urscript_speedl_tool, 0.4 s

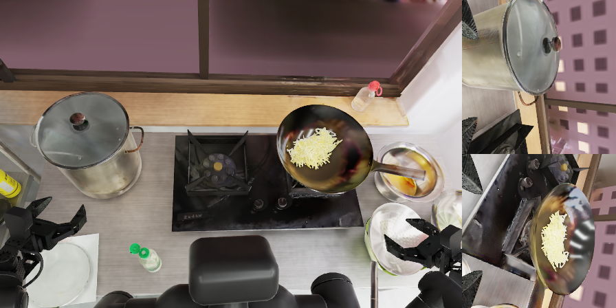R 580 1015 287, -41 58 70, 86 -1 52, 95. L -405 947 330, 20 46 86, 98 -1 -22, 94. Camera 1347, 6 89 46, 100 -7 0

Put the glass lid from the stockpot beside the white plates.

speedl(in_tool([0.000, 0.000, 0.000, 0.00, 0.00, 0.00]), a=5) # right
rq_move(0) # right
speedl(in_tool([0.038, -0.059, 0.129, 0.08, 0.17, -0.22]), a=5) # left
rq_move(0) # left
